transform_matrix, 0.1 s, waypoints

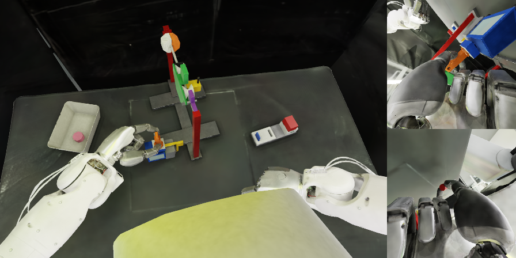R 241 -142 62, -29 50 -82, -87 -49 1, 12, tips -45 -86 194, -43 -105 195, -27 -77 97, -7 -79 92, 11 -86 82. L 449 84 141, 4 -84 -54, 100 6 -2, 14, tips -45 82 193, -46 104 192, -27 78 98, -6 80 93, 13 86 84. Camera 171 32 800, 41 -7 -91, -17 -99 0
right matrix: 0.401 -0.870 -0.288 0.241 -0.715 -0.493 0.496 -0.142 -0.574 0.007 -0.819 0.062; gripper: 0.012; thumb: -0.045 -0.086 0.194; index: -0.043 -0.105 0.195; middle: -0.027 -0.077 0.097; ring: -0.007 -0.079 0.092; little: 0.011 -0.086 0.082
left matrix: -0.047 0.998 0.041 0.449 0.538 0.060 -0.841 0.084 -0.841 -0.017 -0.540 0.141; gripper: 0.014; thumb: -0.045 0.082 0.193; index: -0.046 0.104 0.192; middle: -0.027 0.078 0.098; ring: -0.006 0.080 0.093; little: 0.013 0.086 0.084

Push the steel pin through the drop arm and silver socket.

right matrix: 0.400 -0.870 -0.288 0.241 -0.713 -0.493 0.498 -0.142 -0.575 0.006 -0.818 0.063; gripper: 0.000
left matrix: -0.008 1.000 0.015 0.497 0.533 0.017 -0.846 0.040 -0.846 0.001 -0.533 0.139; gripper: 0.000; ring: -0.005 0.079 0.094
